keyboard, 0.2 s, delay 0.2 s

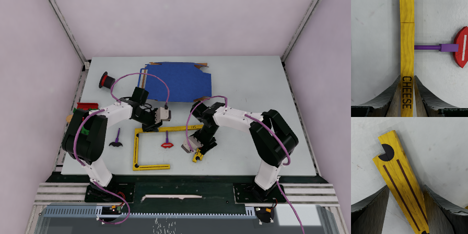R 93 919 359, -32 89 -33, -69 2 73, 47. L -109 913 456, 63 78 3, 4 0 -100, 18. Camera 941, -2 87 49, 100 3 0

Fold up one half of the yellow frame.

R> a4 r1 w4 k1 e5 j2 x3 L> x18
